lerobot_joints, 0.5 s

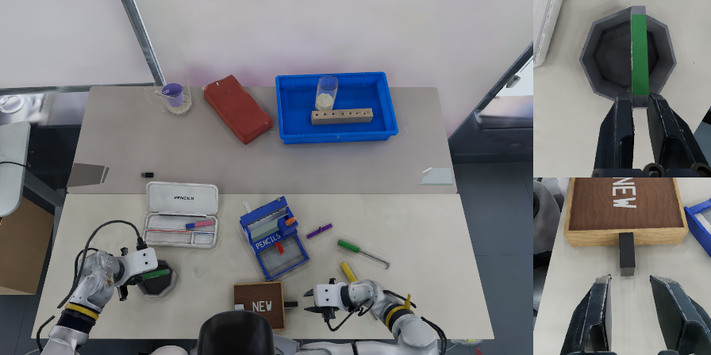R joints -9 -97 54 -11 40 -34 45, 136 -155 49, 0 79 -62, 100 -1 -1, 26. L joints -43 103 -42 -17 -33 32 -70, 217 250 109, 5 -22 -97, -95 -30 2, 10. Camera 36 -45 1039, 42 -3 -91, -7 -100 0
{"right_j1.pos": -9.2, "right_j2.pos": -96.7, "right_j3.pos": 53.5, "right_j4.pos": -11.2, "right_j5.pos": 40.5, "right_j6.pos": -34.1, "right_j7.pos": 44.9, "right_grip.pos": 32, "left_j1.pos": -43.4, "left_j2.pos": 102.7, "left_j3.pos": -42.1, "left_j4.pos": -16.9, "left_j5.pos": -33.3, "left_j6.pos": 32.5, "left_j7.pos": -69.7, "left_grip.pos": 12}

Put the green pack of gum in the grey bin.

{"right_j1.pos": -9.2, "right_j2.pos": -96.7, "right_j3.pos": 53.5, "right_j4.pos": -11.2, "right_j5.pos": 40.5, "right_j6.pos": -34.1, "right_j7.pos": 44.9, "right_grip.pos": 31, "left_j1.pos": -43.4, "left_j2.pos": 103.2, "left_j3.pos": -42.3, "left_j4.pos": -15.4, "left_j5.pos": -32.5, "left_j6.pos": 32.6, "left_j7.pos": -70.4, "left_grip.pos": 0}
